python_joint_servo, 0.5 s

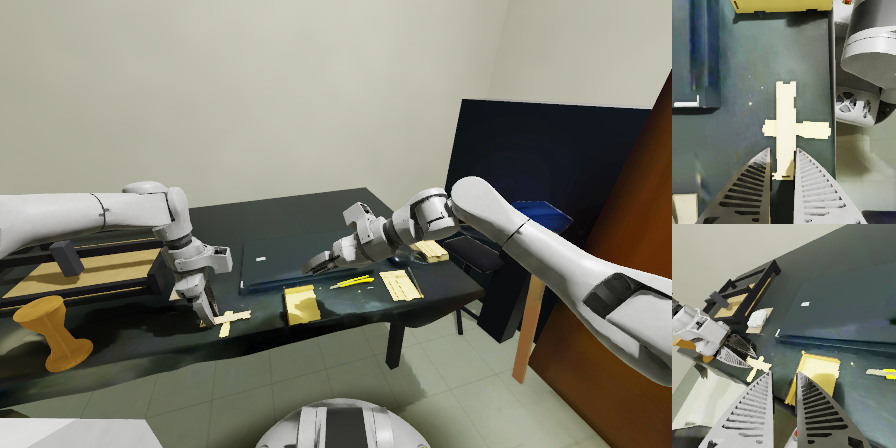R joints -40 -35 -40 -97 99 -62 -18, 319 83 158, 30 73 -61, 57 -66 -50, 29. L joints 6 59 95 -81 -12 32 -69, 297 357 16, 2 -9 -100, -98 -21 0, 30. Base. Camera -242 24 578, 89 0 -46, 0 -100 0
right.servo_j([-0.691, -0.616, -0.703, -1.691, 1.728, -1.083, -0.306])
right.gripper.move(0.029)
left.servo_j([0.096, 1.038, 1.654, -1.415, -0.217, 0.550, -1.197])
left.gripper.move(0.030)
base.move(0.000, 0.000, 0.000)

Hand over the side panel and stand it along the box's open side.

right.servo_j([-0.680, -0.515, -0.779, -1.603, 1.630, -1.024, -0.271])
left.servo_j([-0.002, 1.107, 1.727, -1.532, -0.254, 0.524, -1.157])
left.gripper.move(0.023)
